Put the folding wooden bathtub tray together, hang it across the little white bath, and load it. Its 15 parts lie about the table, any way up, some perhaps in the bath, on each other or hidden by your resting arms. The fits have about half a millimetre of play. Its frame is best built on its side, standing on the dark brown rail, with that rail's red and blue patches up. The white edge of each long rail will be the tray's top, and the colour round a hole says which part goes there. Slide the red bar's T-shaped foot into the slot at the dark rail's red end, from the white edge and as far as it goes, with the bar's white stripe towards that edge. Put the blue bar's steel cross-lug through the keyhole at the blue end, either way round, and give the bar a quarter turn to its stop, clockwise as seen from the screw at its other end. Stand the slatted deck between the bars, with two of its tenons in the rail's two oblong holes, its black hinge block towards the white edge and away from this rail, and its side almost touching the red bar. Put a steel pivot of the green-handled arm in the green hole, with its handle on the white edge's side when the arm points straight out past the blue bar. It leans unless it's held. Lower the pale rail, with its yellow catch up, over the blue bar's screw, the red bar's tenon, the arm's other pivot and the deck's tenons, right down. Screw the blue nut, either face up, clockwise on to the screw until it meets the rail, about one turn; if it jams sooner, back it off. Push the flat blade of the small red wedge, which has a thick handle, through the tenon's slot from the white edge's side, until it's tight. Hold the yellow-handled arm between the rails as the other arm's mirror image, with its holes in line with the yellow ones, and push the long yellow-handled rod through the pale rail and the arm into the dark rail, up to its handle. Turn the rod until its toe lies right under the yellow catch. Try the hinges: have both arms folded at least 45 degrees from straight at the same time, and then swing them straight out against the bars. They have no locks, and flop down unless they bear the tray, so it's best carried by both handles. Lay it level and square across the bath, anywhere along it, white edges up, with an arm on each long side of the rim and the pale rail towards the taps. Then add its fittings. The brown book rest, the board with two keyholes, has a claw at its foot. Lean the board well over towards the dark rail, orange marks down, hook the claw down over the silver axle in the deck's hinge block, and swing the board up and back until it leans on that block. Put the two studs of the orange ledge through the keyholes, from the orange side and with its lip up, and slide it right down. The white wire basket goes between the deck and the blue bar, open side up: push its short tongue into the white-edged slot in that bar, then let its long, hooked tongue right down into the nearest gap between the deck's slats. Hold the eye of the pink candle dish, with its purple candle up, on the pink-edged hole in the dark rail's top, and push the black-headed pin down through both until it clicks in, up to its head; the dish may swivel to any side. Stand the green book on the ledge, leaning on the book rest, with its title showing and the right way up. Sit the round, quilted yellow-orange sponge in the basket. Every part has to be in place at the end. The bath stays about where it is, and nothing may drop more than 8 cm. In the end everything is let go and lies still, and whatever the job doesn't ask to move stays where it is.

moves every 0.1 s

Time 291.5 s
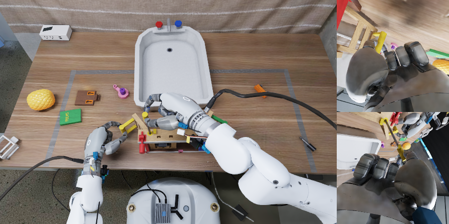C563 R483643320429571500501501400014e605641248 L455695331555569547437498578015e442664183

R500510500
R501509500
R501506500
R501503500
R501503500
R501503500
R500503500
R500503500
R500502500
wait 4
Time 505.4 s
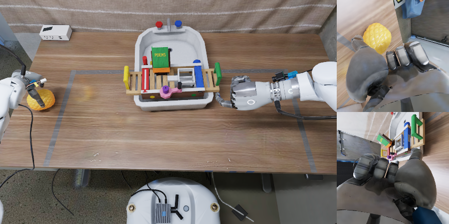C563 R550660353467548581593505535058e623603250 L363695369456588483466501594089e394628253

L500509502498496504500
L498507500
L495507499
L496506499
L497506499
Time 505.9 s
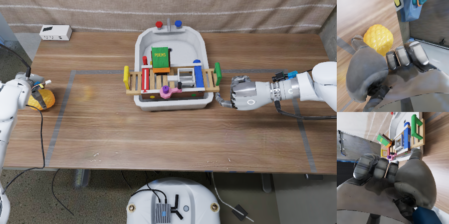C563 R550660353467548581593505535058e623603250 L362699369454587481463501593089e396630255

L497506499
L496506498
L496506498
L496507498
L497508498
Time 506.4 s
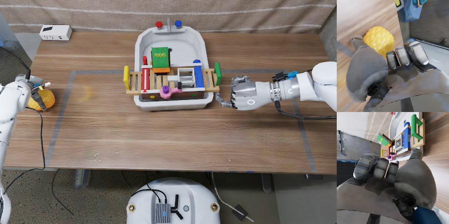C563 R550660353467548581593505535058e623603250 L361701369454587481463501593089e396630255

L498505499
L499502499
hold
hold
L500500500500500501460
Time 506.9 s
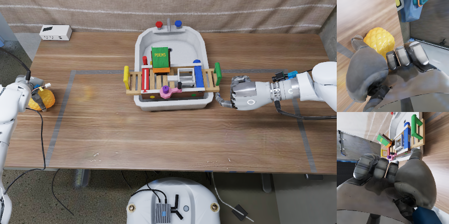C563 R550660353467548581593505535058e623603250 L360702369454587481463501593084e396630255

L500500500500500501460
L500501500500500500460
L500501500500500500460
L500501500500500500460
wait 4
L503495499
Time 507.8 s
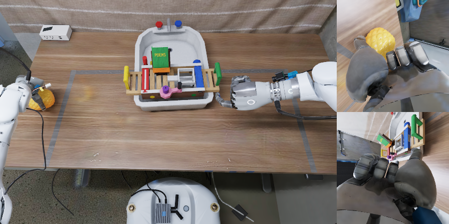C563 R550660353467548581593505535058e623603250 L360702369454586480463501593079e396630255

L505489498
L507485498
L506484498
L504490499
L501496500
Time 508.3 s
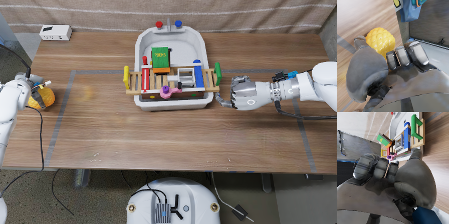C563 R550660353467548581593505535058e623603250 L363697368453586481463501593079e394630252

hold
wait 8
L517483499500504500490
L535467498500509500490
L545458501501512500490
L546459500501512500490
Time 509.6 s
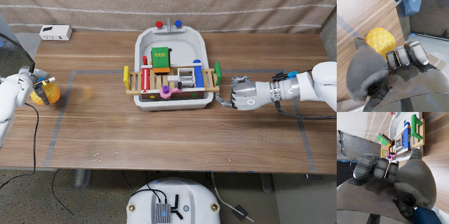C563 R550660353467548581593505535058e623603250 L376685366452587485473502596079e391628248

L548463500501512500490
L549465501501513501490
L545473501500511501490
L538480501500509500490
L536482502501508500490
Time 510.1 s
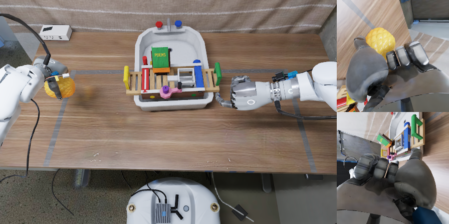C563 R550660353467548581593505535058e623603250 L397672365450586494491502600078e389626247

L525488502501505500490
L526488502501505500490
L530487501500506500490
L537484503500508500490
L526488503501506500490
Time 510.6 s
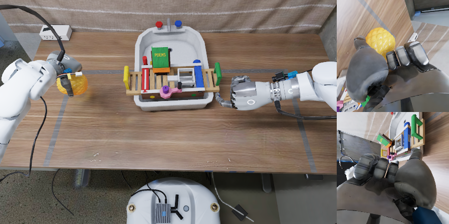C563 R550660353467548581593505535058e623603250 L411666365450586499500501600078e391626250

L526488502501506500490
L530487501500507500490
L537484502500508499490e502493511
L525487502501505500490e500492508
L524488503501505501490
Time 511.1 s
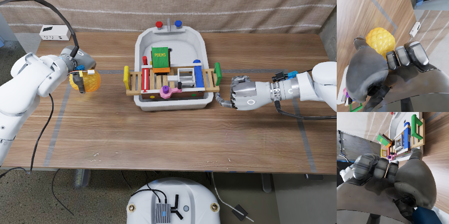C563 R550660353467548581593505535058e623603250 L424660364450587504510501599078e392624253

L530488502500506501490
L538486503501508500490
L527489502501506500490
L526492502500506500490e502492509
L531492503500506500490e503490513
